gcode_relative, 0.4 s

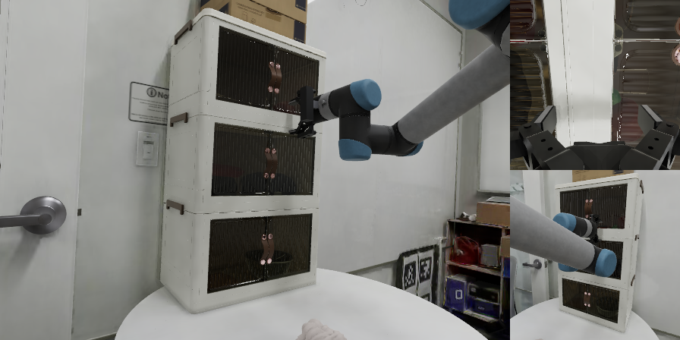R 867 -74 567, 100 -5 -7, 7 0 100, 85. Camera 147 562 389, 82 -57 0, -57 -82 5

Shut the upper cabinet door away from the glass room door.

G91 G1 X-0.9 Y-0.5 Z0.5 A0.0 B0.0 C0.0 S85.0
